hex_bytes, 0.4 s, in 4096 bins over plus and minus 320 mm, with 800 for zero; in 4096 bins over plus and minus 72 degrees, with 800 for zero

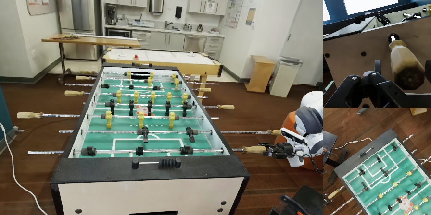R 557 606 768, -99 -2 -16, -16 23 96, 62. Camera 679, 5 47 88, 100 -10 0

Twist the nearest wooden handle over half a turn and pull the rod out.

8048027FF8028067FAE88
